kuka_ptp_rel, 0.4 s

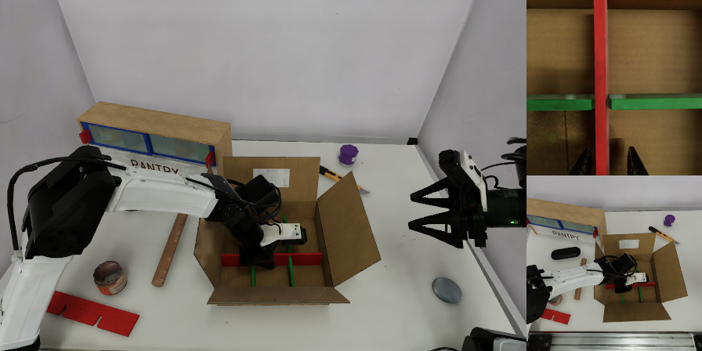R joints -10 55 57 -71 -63 -67, 188 -278 274, 31 85 -42, -94 34 0, 63. L joints -56 125 90 -33 14 29, 243 -36 29, 1 -43 -90, -100 -4 1, 29. Camera -183 -18 678, 74 0 -67, 2 -100 2

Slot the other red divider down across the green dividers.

R: GRIP(63.5)
L: PTP_REL {A1 0.06, A2 -2.60, A3 5.50, A4 -9.06, A5 -0.29, A6 -0.15}
L: GRIP(29.8)
